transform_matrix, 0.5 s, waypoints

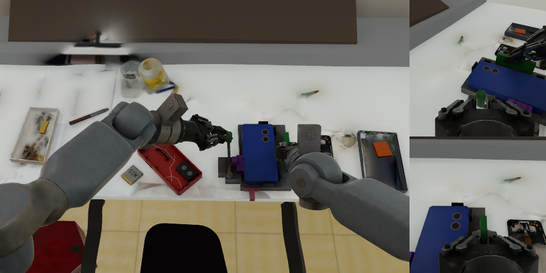R 689 -193 41, 70 0 -72, 0 -100 0, 12. L 702 -41 58, 31 -72 -62, -92 -40 1, 17. Camera 113 15 965, 54 0 -84, 1 -100 0
right matrix: 0.717 0.002 0.697 0.689 0.000 -1.000 0.002 -0.193 0.697 -0.001 -0.717 0.041; gripper: 0.012
left matrix: 0.249 -0.917 0.310 0.702 -0.564 -0.398 -0.724 -0.041 0.787 0.006 -0.616 0.058; gripper: 0.017

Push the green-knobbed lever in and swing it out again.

right matrix: 0.720 -0.007 0.694 0.689 -0.011 -1.000 0.001 -0.193 0.694 -0.009 -0.720 0.041; gripper: 0.000
left matrix: 0.246 -0.917 0.314 0.671 -0.565 -0.399 -0.722 0.029 0.787 0.000 -0.617 0.058; gripper: 0.000
